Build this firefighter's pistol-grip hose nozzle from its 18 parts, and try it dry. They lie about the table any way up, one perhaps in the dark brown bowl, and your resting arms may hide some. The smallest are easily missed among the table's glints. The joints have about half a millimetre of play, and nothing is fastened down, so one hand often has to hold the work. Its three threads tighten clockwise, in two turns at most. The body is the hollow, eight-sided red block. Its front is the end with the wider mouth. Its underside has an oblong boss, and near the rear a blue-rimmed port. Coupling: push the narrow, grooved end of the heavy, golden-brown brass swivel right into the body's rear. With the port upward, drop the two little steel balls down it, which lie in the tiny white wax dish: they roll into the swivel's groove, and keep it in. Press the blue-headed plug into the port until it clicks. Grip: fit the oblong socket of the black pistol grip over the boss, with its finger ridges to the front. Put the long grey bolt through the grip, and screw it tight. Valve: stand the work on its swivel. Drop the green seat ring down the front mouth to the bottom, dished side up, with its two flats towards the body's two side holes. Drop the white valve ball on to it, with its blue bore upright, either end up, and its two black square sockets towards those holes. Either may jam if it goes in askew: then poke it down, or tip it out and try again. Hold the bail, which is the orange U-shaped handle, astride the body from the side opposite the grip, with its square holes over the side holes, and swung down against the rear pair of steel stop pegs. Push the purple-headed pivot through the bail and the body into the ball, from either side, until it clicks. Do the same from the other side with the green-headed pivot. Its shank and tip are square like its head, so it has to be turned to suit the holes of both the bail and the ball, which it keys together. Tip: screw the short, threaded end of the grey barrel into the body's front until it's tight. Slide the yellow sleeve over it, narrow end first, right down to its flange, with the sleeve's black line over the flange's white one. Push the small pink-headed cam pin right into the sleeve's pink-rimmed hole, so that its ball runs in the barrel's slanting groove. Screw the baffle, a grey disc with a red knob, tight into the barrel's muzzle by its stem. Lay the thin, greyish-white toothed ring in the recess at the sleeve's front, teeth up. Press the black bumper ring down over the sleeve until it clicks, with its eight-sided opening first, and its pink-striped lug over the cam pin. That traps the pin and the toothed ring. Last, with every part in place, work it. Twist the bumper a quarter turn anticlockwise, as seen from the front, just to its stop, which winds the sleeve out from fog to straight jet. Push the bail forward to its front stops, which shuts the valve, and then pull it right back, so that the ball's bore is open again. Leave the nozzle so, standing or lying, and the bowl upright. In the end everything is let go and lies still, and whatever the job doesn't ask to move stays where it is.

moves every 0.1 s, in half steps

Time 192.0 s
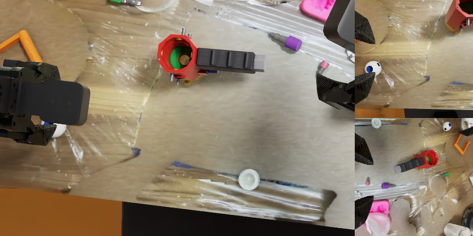C574 R499681289449582526545499589055e576573223 L401700279498600502484502401052e340598271

L472522481498490500500e481494485
L475524488500494500500e486490492
L470524493500494500500
L475520495500494500500
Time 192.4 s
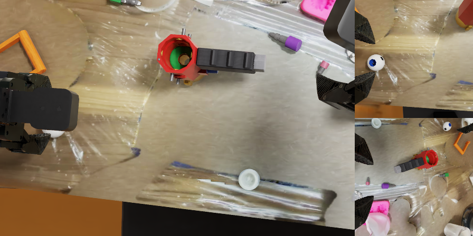C574 R499681289449582526545499589055e576573223 L395704276499600502490501400052e336597268

L479518494
L484516493500496502500
L486512492
L486512492498496500500e496492501
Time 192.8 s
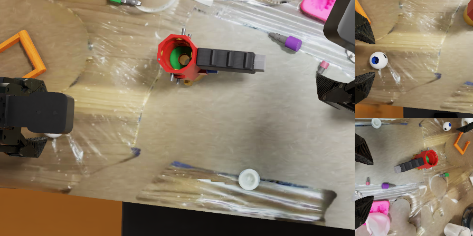C574 R499681289449582526545499589055e576573223 L393707275498600502492501400052e334597266

L487512494e496488503
L484510499500496502500
L490506500
L496504499
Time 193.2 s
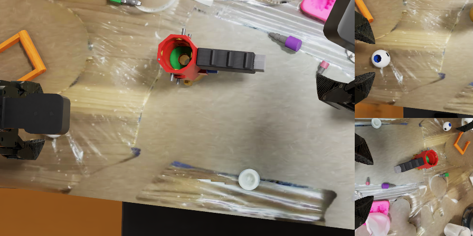C574 R499681289449582526545499589055e576573223 L391709274498600502494501400052e334596266

hold
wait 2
L498518498500502498500
L497530496
L493528493498502500500
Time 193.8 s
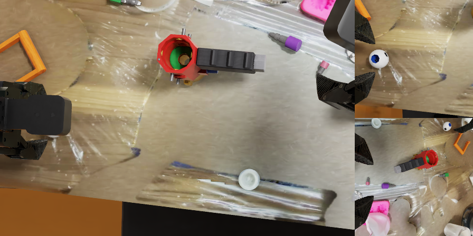C574 R499681289449582526545499589055e576573223 L391712275499600502493502400052e334596265

L499522496
L499520496
L499520496
L500514498
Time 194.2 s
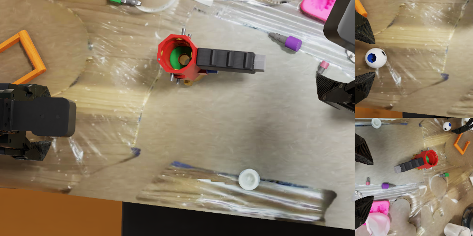C574 R499681289449582526545499589055e576573223 L390715274499600501493501400052e335598266

L500512498
L500514498
L500516498
L502516498
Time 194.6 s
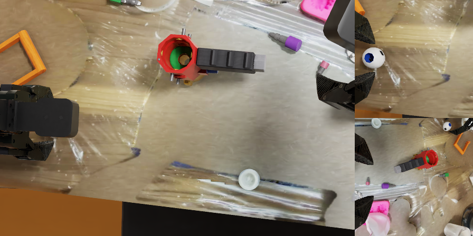C574 R499681289449582526545499589055e576573223 L390718274499600501493501400052e335599266

L502510498500502500460
L500504498498502500460
L500500498498502500460
L500500502500500500462
